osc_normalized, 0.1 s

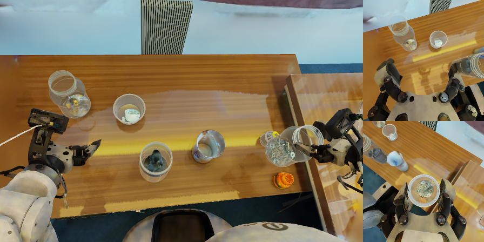R 339 -251 268, 60 48 -64, 64 -77 1, 77. L 356 363 223, 78 -18 -60, -23 -97 -1, 120. Camera 153 186 873, 35 -15 -93, -5 -99 14

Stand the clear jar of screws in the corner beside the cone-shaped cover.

[0.006, -0.068, -0.052, -0.002, 0.010, -0.046, 0.11, 0.000, 0.000, 0.000, 0.000, 0.000, 0.000, -1.00]
